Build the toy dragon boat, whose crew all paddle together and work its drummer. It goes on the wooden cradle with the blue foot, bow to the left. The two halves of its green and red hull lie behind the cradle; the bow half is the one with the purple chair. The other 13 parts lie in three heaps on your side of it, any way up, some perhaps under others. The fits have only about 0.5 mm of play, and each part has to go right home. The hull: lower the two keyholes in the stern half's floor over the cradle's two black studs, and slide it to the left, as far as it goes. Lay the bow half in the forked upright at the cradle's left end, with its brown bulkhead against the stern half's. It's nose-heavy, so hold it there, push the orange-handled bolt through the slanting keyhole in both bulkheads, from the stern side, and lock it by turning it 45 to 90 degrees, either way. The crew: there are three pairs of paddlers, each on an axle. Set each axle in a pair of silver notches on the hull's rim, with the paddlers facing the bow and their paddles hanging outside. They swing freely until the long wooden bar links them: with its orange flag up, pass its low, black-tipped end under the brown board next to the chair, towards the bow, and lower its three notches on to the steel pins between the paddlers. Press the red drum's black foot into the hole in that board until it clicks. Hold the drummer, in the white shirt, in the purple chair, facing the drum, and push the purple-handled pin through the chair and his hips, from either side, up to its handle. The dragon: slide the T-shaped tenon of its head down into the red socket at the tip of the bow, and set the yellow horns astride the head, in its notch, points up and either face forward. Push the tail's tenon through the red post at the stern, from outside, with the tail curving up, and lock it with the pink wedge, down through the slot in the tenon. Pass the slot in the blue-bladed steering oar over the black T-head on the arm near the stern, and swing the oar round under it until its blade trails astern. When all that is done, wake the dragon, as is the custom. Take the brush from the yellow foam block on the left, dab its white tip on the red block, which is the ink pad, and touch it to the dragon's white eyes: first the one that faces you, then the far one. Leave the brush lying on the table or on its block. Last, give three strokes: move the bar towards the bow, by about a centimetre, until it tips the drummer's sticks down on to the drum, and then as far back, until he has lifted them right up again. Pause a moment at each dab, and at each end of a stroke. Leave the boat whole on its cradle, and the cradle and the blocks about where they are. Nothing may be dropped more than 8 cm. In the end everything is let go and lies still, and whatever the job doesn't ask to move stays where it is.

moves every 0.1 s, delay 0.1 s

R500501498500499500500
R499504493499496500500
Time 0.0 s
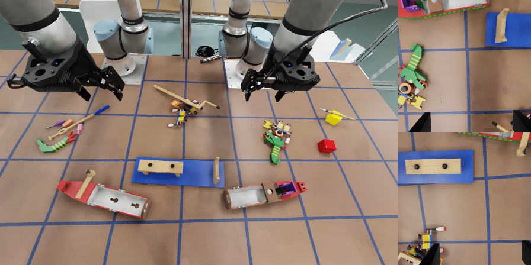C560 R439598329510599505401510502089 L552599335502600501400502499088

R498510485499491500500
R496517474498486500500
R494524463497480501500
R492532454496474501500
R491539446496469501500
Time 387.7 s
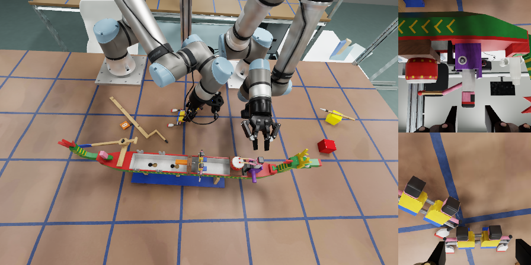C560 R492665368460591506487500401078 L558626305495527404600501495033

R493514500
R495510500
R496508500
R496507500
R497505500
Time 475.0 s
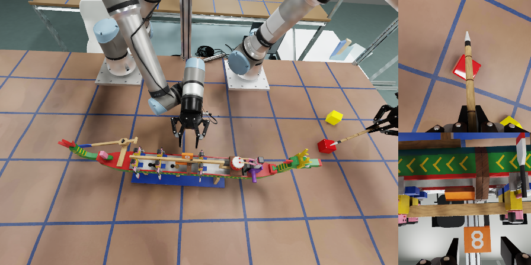C560 R498628306496526404600500495049 L668629331479597507456484589010

L380455485495467518490
L404465489496473515490
L401463491498473516490
L410466494499475516490
L424471496500479514490
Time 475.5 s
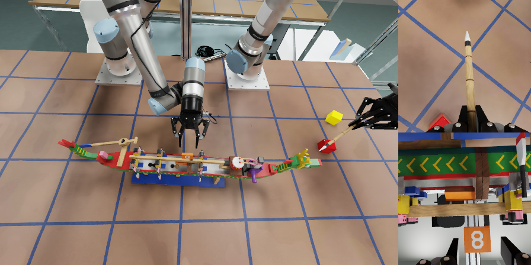C560 R498628306496526404600500495049 L640619327465593494436481575010

L445480498500485510490
L466488499500491507490
L481494500500495504490
L490498500500498502490
L494499500
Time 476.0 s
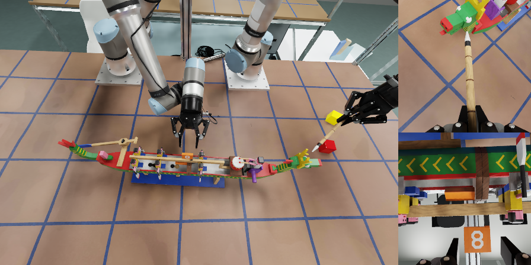C560 R498628306496526404600500495049 L625613327457590488428474565010

L496500500
L498500500
hold
hold
hold
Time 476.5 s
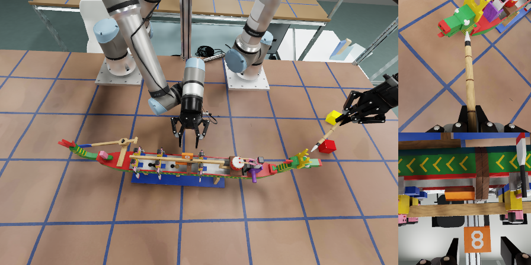C560 R498628306496526404600500495049 L623612327457589488428474564010

hold
L499501498
L498502497
L496503495
L497503495
L496503494
L496503495
L496503495
L496503495
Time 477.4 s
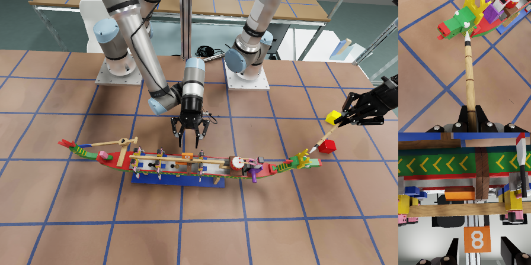C560 R498628306496526404600500495049 L622613325457589488428474564010

L497503496
L497503497
L497502497
L497502497
L497502497
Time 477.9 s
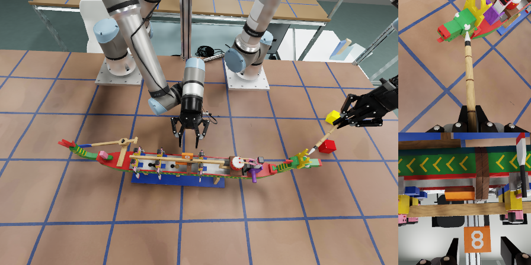C560 R498628306496526404600500495049 L621614324457589488428474564010

L498502497
L498502497
L498502497
L498502497
L498502497
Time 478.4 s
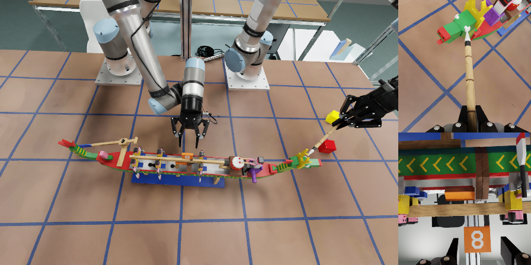C560 R498628306496526404600500495049 L620614324457589488428474564010

L497502497
L497503497
L497503497
L498502498
L499502499
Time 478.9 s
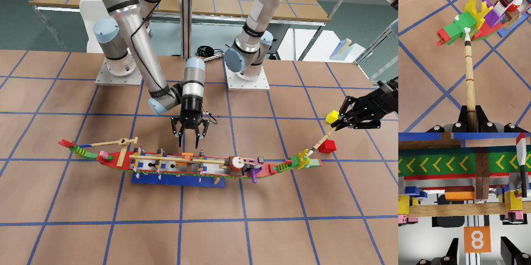C560 R498628306496526404600500495049 L619614323457589488428474564010

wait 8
L502499501
L503498503
L504497504
L505497505
L506496505
L506496505
L506496504
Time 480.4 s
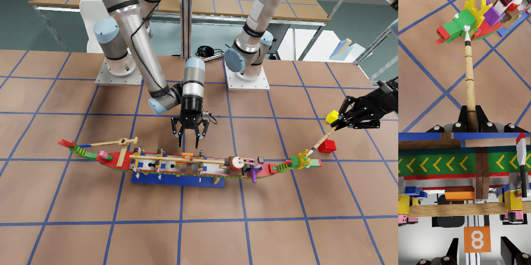C560 R498628306496526404600500495049 L620615323456589488428473564010

L506496504
L505496504
L505496504
L504496503
L504496503
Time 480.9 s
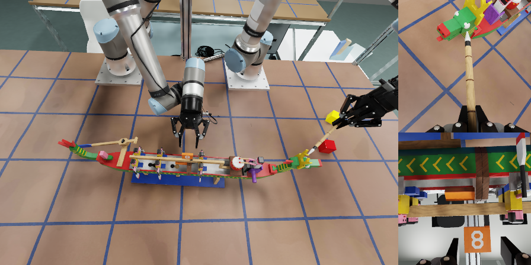C560 R498628306496526404600500495049 L621614325456589488428473564010

L504496503
L504496503
L504496503
L504497503
L504497503
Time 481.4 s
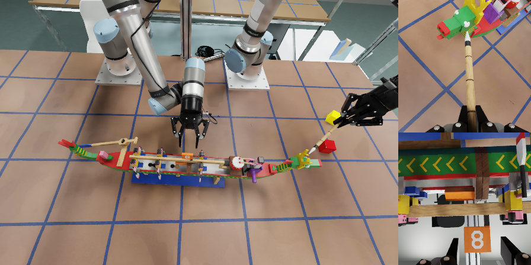C560 R498628306496526404600500495049 L622614325456589488428473564010

L505497503
L504497503
L503497502
L502497502
L502497501
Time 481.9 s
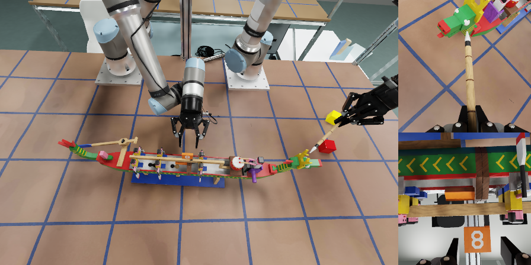C560 R498628306496526404600500495049 L623613326456589488428473564010

L502498501
L502498501
hold
hold
hold
hold
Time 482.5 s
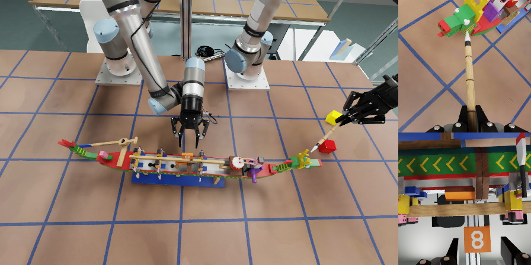C560 R498628306496526404600500495049 L624612326457589488428474564010

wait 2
L499499498500501500490
L500496495499505498490
L500491491497512496490
L500486485496520493490
L500480479494529491490
L499474473492537489490
L498469468491544487490
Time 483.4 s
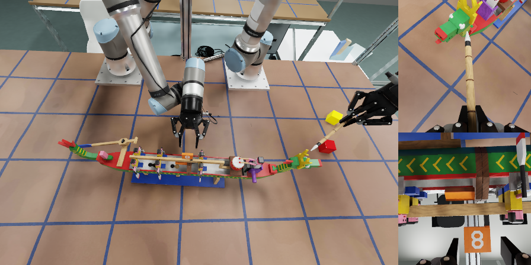C560 R498628306496526404600500495049 L624608322461592492440481578010

L496464464490549486490
L493460461490554485490
L491457459490557485490
L488456458491559485490
L485455459492560485490
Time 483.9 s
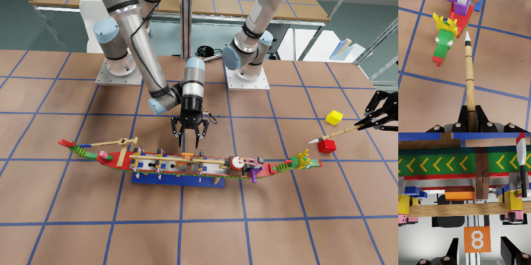C560 R498628306496526404600500495049 L622596311473596500487497599010

L482456460493559486490
L480457462494557487490
L479460466496554488490
L479463470497549489490
L481468474498542491490
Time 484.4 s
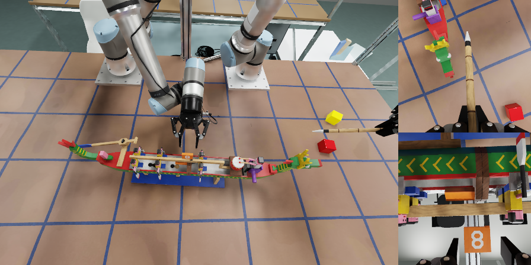C560 R498628306496526404600500495049 L617583300489599505545501589010

L484475479499534492490
L487482485499525495490
L491489490499516497490
L495495494500509498490
L497498497500505499490
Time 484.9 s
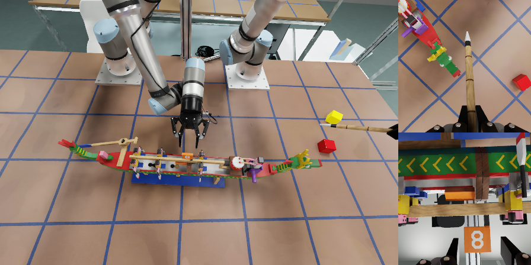C560 R498628306496526404600500495049 L613576295496600505569499573010

L498500498
hold
hold
hold
hold
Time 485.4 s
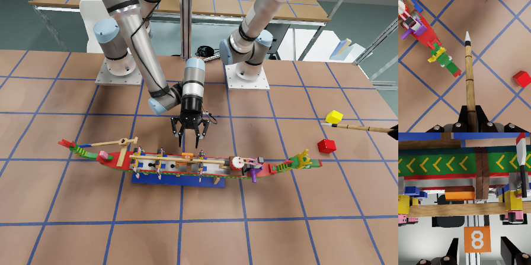C560 R498628306496526404600500495049 L613576294497600505570498571010

L497505492500504499490
L490515473498515496490
L477529446497530492490
L462542421495544488490
L447552406495553486490
L440554406495554485490
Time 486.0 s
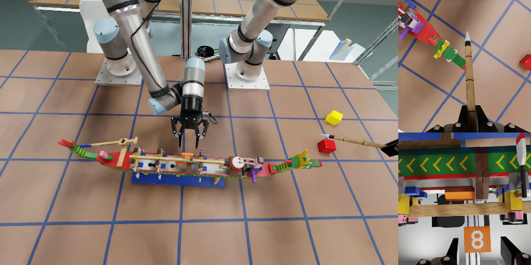C560 R498628306496526404600500495049 L608582284504600503583495555010

L445546422496546487490
L460532446497532491490
L475519468498519494490
L487510483499510497490
L494504492500505498490
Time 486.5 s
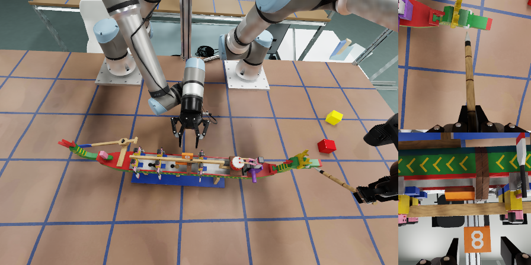C560 R498628306496526404600500495049 L594595262515599495598485515010

L497501496
L499500498
hold
hold
hold
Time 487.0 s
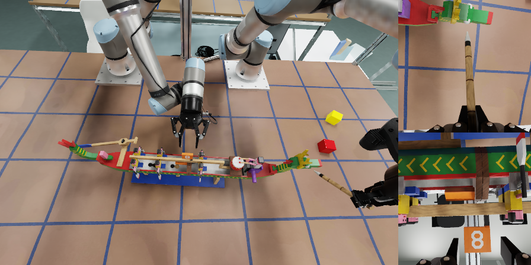C560 R498628306496526404600500495049 L593595261516599495598484512010

hold
L502502503500499501490
L502503504
L503505506499498502490
L503503506
L503503506
L502504506
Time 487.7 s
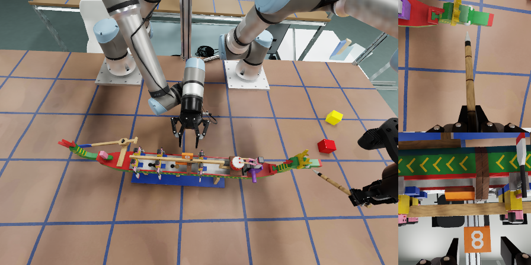C560 R498628306496526404600500495049 L593597263515599495598486513010

L502504505
L501503505
L501502504
L501502504
L501502504
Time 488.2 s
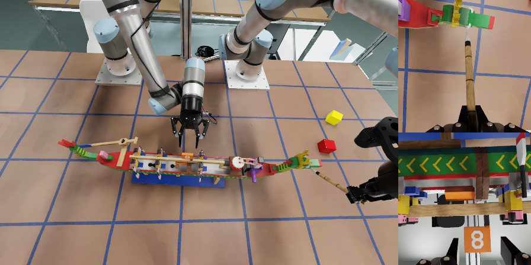C560 R498628306496526404600500495049 L594598264515599495598486514010

L501502503
L501502503
L501502503
L501501503
L500501503
